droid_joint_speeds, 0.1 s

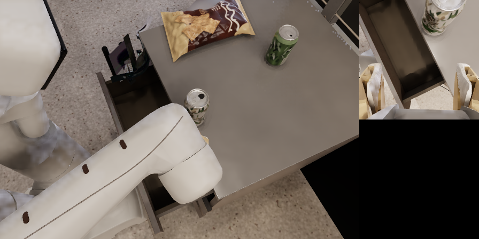R joints -30 -6 36 90 20 81 -53, 314 -150 119, 21 37 -90, 87 -49 0, 107. Camera 227 -329 684, 18 36 -91, 89 -45 0

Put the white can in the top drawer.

[0.13, 0.04, 0.09, -0.20, -0.03, -0.07, 0.51, 0.32]
